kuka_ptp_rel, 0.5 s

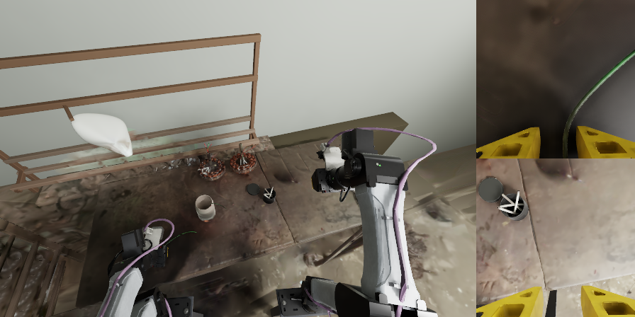R joints -12 77 99 -84 -6 -11, 275 -291 308, 47 1 -88, 1 -100 0, 23. L joints 18 54 15 -26 8 18, 191 288 7, 44 0 -90, -3 -100 -1, 23. Camera -44 -8 817, 65 -4 -76, -7 -100 0

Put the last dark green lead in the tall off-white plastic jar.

L: PTP_REL {A1 -0.16, A2 0.75, A3 -0.24, A4 1.03, A5 -0.06, A6 -0.14}
L: GRIP(23.0)
